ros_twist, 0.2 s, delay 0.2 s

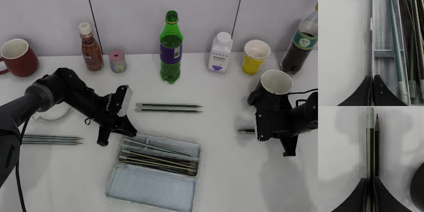R 370 -278 30, 30 15 -94, 95 1 30, 6. L 372 81 28, -15 -65 -75, -98 21 2, 2. Camera 5 1 713, 55 1 -84, 0 -100 -1

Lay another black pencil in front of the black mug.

right_twist: {linear: {x: -0.002, y: 0.000, z: -0.005}, angular: {x: 0.00, y: 0.00, z: 0.00}}
right_gripper: {position: 0.000}
left_twist: {linear: {x: 0.000, y: 0.000, z: 0.000}, angular: {x: 0.00, y: 0.00, z: 0.00}}
left_gripper: {position: 0.000}
